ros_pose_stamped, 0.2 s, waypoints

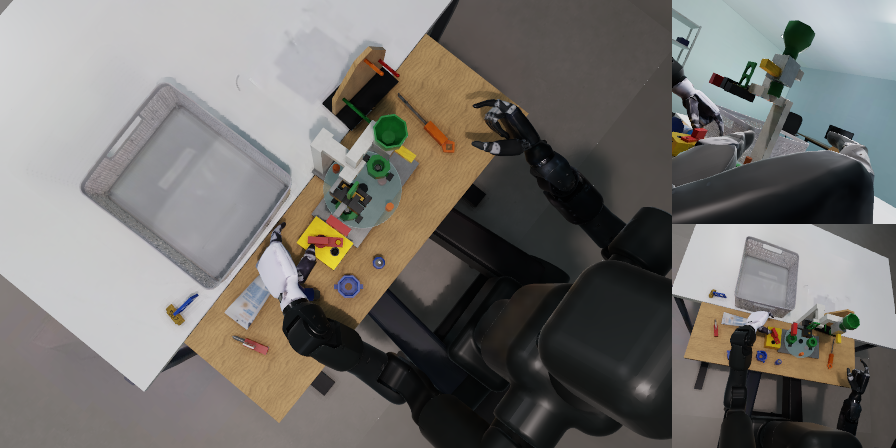R 320 -268 169, 60 70 38, 58 -71 40, 61, tips -31 85 163, -35 162 176, -32 94 110, -52 98 108, -68 101 103. L 479 100 57, -5 -70 -71, 100 -6 -1, 62, tips -7 100 162, -7 183 165, 9 105 109, 27 109 111, 48 115 108. Camera 356 140 1351, 6 -8 -99, -81 -59 0
right_pose: {position: {x: 0.3204, y: -0.2683, z: 0.1690}, orientation: {x: -0.438, y: -0.340, z: -0.814, w: 0.172}}
right_gripper: {position: 0.0610}
right_thumb: {thumb_x: -0.0307, thumb_y: 0.0852, thumb_z: 0.1630}
right_index: {index_x: -0.0348, index_y: 0.1625, index_z: 0.1757}
right_middle: {middle_x: -0.0319, middle_y: 0.0939, middle_z: 0.1103}
right_ring: {ring_x: -0.0517, ring_y: 0.0977, ring_z: 0.1076}
right_little: {little_x: -0.0677, little_y: 0.1011, little_z: 0.1030}
left_pose: {position: {x: 0.4788, y: 0.0999, z: 0.0574}, orientation: {x: 0.671, y: 0.635, z: -0.280, w: 0.260}}
left_gripper: {position: 0.0620}
left_thumb: {thumb_x: -0.0075, thumb_y: 0.1001, thumb_z: 0.1617}
left_index: {index_x: -0.0067, index_y: 0.1830, index_z: 0.1645}
left_middle: {middle_x: 0.0091, middle_y: 0.1055, middle_z: 0.1090}
left_ring: {ring_x: 0.0273, ring_y: 0.1095, ring_z: 0.1108}
left_little: {little_x: 0.0478, little_y: 0.1152, little_z: 0.1080}

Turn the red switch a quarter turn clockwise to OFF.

right_pose: {position: {x: 0.3204, y: -0.2684, z: 0.1690}, orientation: {x: -0.438, y: -0.340, z: -0.814, w: 0.172}}
left_pose: {position: {x: 0.4877, y: 0.0907, z: 0.0603}, orientation: {x: 0.669, y: 0.635, z: -0.276, w: 0.270}}
